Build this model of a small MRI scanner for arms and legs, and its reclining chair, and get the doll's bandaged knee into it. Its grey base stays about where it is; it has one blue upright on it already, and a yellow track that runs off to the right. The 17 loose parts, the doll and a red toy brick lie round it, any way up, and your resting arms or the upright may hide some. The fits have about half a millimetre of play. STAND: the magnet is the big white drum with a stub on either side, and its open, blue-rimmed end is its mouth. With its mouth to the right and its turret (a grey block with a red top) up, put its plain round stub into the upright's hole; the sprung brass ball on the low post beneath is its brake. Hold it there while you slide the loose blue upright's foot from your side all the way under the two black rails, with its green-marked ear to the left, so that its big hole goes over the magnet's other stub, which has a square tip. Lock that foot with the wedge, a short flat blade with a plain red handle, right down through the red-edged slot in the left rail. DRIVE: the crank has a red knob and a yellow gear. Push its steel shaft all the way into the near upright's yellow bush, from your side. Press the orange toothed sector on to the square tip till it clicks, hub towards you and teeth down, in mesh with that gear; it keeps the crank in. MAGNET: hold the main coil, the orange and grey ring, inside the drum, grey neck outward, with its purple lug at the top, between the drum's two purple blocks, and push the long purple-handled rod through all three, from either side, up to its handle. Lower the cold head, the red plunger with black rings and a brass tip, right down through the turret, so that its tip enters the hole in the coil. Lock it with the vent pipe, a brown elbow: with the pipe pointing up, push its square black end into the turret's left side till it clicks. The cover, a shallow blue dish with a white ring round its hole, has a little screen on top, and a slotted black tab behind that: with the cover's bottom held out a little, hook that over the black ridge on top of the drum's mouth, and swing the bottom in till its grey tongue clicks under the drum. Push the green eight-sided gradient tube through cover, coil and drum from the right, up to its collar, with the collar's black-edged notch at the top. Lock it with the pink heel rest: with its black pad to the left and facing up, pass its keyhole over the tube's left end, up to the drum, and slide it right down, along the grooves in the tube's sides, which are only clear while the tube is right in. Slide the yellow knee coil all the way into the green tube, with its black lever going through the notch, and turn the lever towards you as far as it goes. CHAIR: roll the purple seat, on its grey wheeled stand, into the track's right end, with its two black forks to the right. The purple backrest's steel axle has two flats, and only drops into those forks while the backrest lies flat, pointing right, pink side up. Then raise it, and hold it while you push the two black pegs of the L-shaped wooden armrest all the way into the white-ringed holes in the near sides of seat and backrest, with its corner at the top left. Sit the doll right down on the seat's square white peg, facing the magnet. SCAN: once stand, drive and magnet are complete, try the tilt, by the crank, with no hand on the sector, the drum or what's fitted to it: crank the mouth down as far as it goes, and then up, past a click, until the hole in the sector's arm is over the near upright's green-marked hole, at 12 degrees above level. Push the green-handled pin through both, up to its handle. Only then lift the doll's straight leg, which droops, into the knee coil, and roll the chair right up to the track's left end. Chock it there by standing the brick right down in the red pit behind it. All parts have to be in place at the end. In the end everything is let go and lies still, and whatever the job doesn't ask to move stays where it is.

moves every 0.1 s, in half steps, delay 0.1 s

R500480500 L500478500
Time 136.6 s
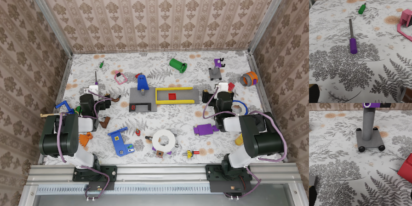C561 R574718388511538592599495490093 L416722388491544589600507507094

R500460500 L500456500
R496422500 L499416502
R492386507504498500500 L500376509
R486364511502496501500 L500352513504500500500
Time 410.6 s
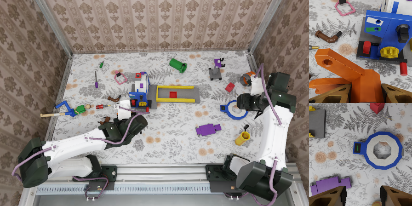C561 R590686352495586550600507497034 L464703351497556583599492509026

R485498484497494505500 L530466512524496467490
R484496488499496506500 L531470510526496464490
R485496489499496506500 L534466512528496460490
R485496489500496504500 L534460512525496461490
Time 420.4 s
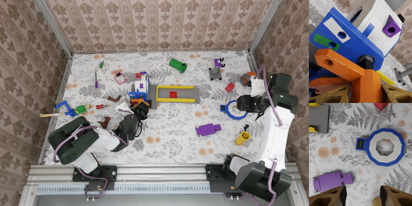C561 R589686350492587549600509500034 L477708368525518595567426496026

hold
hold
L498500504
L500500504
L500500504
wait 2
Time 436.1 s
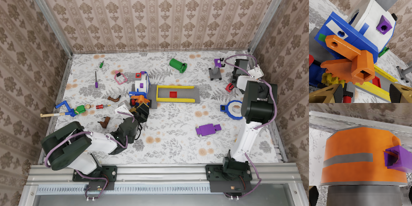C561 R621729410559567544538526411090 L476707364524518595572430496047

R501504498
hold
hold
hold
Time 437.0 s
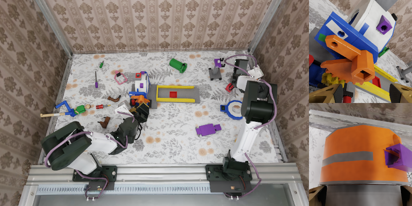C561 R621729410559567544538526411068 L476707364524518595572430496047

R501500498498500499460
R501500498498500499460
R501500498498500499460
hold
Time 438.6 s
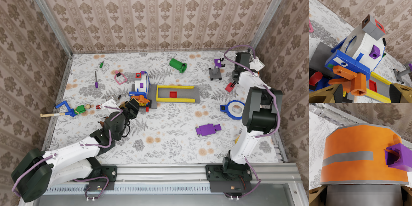C561 R614712405556569545557508418066 L465692362525522594573431497047

R430438447471450482490 L437488483465514537500
R434442447474452481490 L429490477462516537500
R436444448475452482490 L427492472460518538500
R451454459483462485490 L447502472463518531500
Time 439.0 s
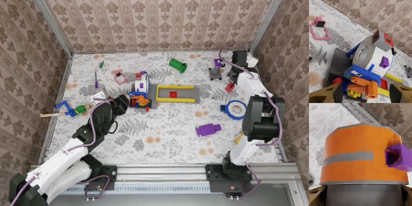C561 R606705399552572547574490434066 L454685362523535591580440502047

R454458461486466487490 L448506469463522531500
R453462460486466487490 L443506466461522530500
R452464462488466488490 L438494468465520528500
R450458461488466488490 L438490466467522527500
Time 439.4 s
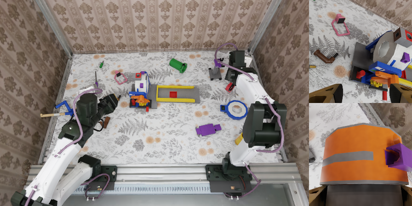C561 R600701394549573548583477449066 L442683359521551583587452508047

R453458460489464486490 L439496465463526527500
R454462461490468489490 L443502466464524525500
R453464460489466486490 L443506466462526524500
R452466457487464485490 L442510464460528523500
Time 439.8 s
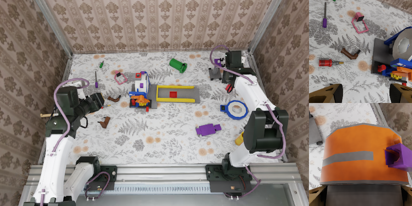C561 R594697390546574549588468466066 L429679357516564576593464510047

R457470460489468486490 L449508467466526519500
R458470458490466484490 L447514466466526519500
R459472456490466484490 L444522464466526519500
R462474458492470485490 L449516467470522517500
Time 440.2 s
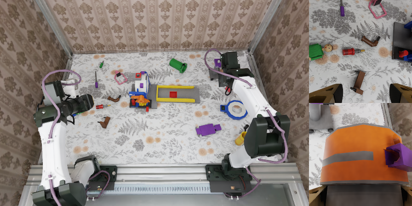C561 R588694386543575551590459484066 L418681354512577563597477509047

R459474456491466482490 L450522470473522516500
R456474453488462479490 L451528472471522515500
R452474446485456475490 L465522477478516509500
R451474444486456473490 L485510484485514504500
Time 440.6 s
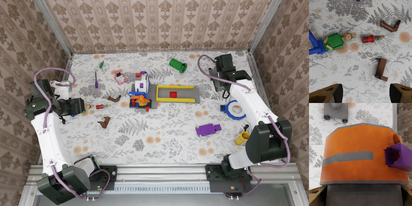C561 R580692382538576552588452506066 L408684351508585552599487505047

R454476443487456472490 L500500487491510500500
R459480443485456471490 L501496489494504499500
R460484444486456469490 L500496491495502497500
R460486444488456470490 L499496493495500497500
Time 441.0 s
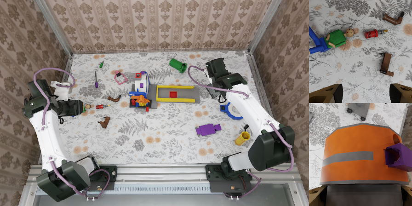C561 R571690376534577554576444531066 L407686350509587549599490500047

R461486442488456470490 L499498493495500497500
R462486444488458470490 L500500496495500496500
R464486445490458471490 L500502496
R466488446490458469490
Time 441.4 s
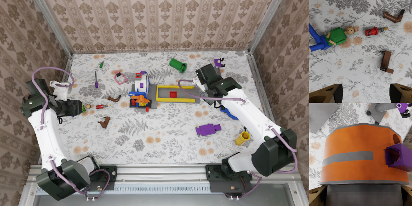C561 R562689369531577555557438554066 L406685349509588547599489501047

R483488457495472478490 L504500500
R488488459497474479490 L504498502
R491490463497476479490 L503498504
R486490460497474479490
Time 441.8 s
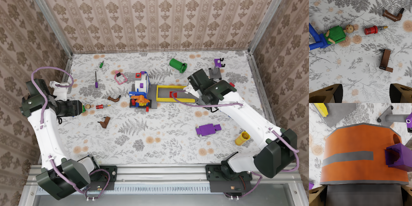C561 R556689365529577556539437567066 L407685349510588547599488501047

R493490468498482486490
R500490471502486487490
R501490474503488488490
R497490474502486490490
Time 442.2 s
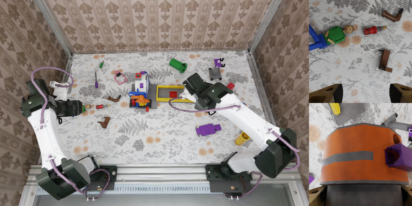C561 R553689362528577557527437573066 L407685349510588547599488500047

R498490472502488490490
R501490474501488489490
R499490473501488489490
R502490477502490490490
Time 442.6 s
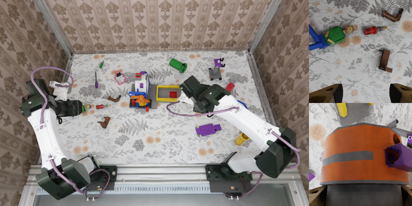C561 R550689360527577557518438576066 L407685349510588547599488500047

R507490481505494494490
R511488485506498496490
R513490486505500498490
R513490486505502498490
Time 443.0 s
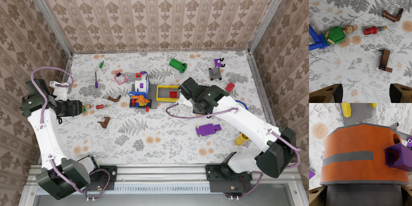C561 R549689359527577557514438577066 L407685349510588547599488500047

R513490486505502498490
R510490489
R508494493
R504500497
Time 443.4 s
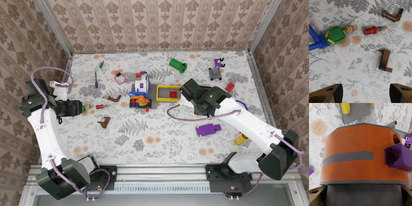C561 R550688358528576559513436576066 L407685349510588547599488500047

hold
hold
hold
hold
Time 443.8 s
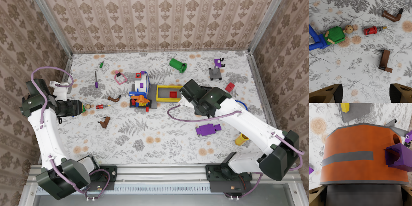C561 R551688357528576559514436576066 L407685349510588547599488500047

R484502488497486492490
R467504476492472483490
R455508465490460475490
R455510463486456469490
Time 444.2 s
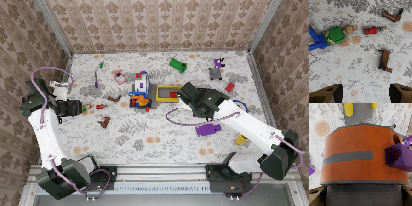C561 R546688354525575561503437577066 L407685349510588547599488500047

R459516465486454465490
R461520466488454461490
R458524467487454458490
R458528467487454458490
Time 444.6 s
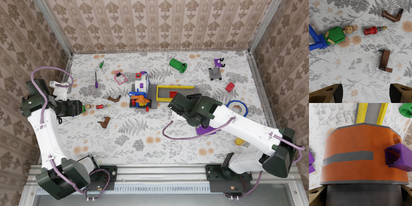C561 R538689349520575563480440577066 L407685349510588547599488500047

R458532467487454456490
R460532468489454457490
R461536466490454455490
R461538466490454455490
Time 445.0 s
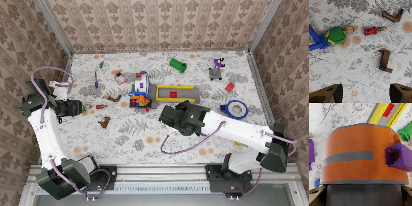C561 R530692342516574565453448572066 L407685349510588547599488500047

R461542466491454454490
R460544468491452454490
R462548469493454455490
R459548470494454457490
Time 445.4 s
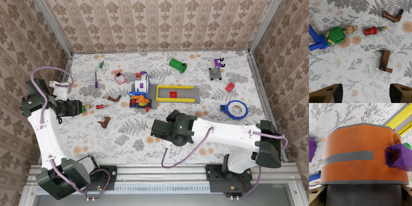C561 R522697336514574566430461559066 L407685349510588547599488500047

R457548473496458463490
R458546476497460465490
R463544480498464468490
R465544481499466469490
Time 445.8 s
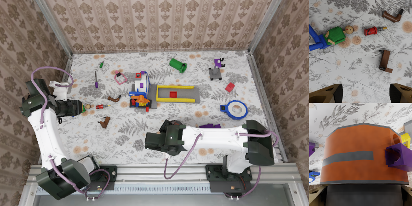C561 R516703331512573567414474544066 L407685349510588547599488500047

R468544483499468469490
R470544484500470471490
R476542486499472473490
R477540487499474473490
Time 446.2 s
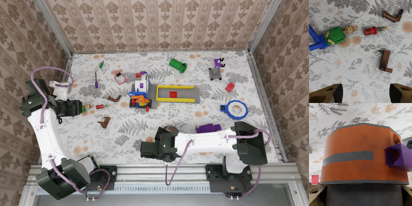C561 R510709327509572569406484529066 L407685349510588547599488500047

R479538488499476473490
R479538488500476476490
R483536490500478476490
R484534492501480479490
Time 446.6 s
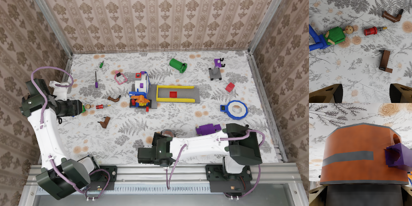C561 R507713324507572569403490521066 L407685349510588547599488500047

R486534493501482479490
R488534492501482479490
R494540495500486480490
R499544497500488482490
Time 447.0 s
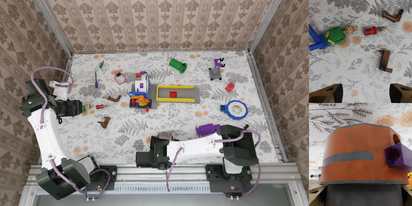C561 R504716323505571570401494513066 L407685349510588547599488500047

R500546500501492483490
R502542501501492485490
R499536502500494487490
R502534501500494487490
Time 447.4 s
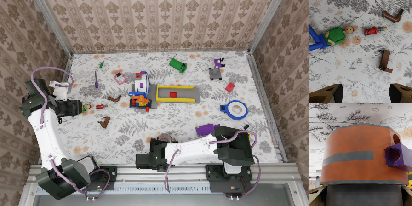C561 R504720322506571570401496512066 L407685349510588547599488500047

R502530501502494487490
R505532503500494487490
R506532501500494487490
R505528503500496487490
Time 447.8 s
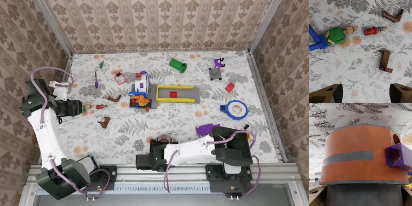C561 R504722322505571570401496511066 L407685349510588547599488500047

R505524503500496487490
R505520503500496487490
R506518501500496487490
R508518502500496487490
